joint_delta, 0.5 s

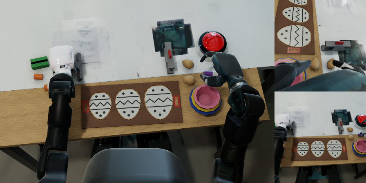R joints -36 -10 -21 -12 -58 7 67, 522 -206 152, 22 66 -71, 96 -1 28, 39, tips -30 100 172, -36 158 184, -33 98 111, -53 109 113, -68 107 107. L joints -42 12 1 21 90 7 -33, 591 232 63, 1 1 -100, 99 13 2, 42, tips -27 124 119, -20 194 119, -5 129 78, 15 132 75, 29 135 74. Camera 20 3 1215, 37 0 -93, 0 -100 0

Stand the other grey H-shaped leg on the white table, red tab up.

R501499498501500501499505t500501500i500500500 L514491501562495501568504t500500500i500500500
